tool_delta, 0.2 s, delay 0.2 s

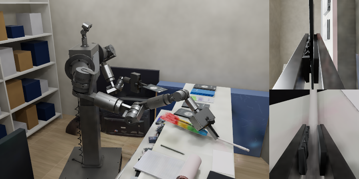R 457 705 1159, 55 67 -50, -67 -1 -74, 9. L 97 650 1868, 71 0 -71, 0 100 0, 3. Base. Camera 1054, 0 34 94, 100 0 0

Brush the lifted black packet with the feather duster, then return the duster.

R496500504500500500491 L500501500500500500497 B500500500
